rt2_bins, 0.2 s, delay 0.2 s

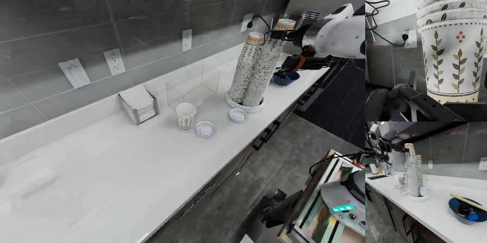R 527 -131 379, 78 -57 -27, 60 80 6, 87. Camera 271 601 579, 52 -43 -74, -63 -77 0

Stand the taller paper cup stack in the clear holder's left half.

0 129 128 128 128 128 128 0
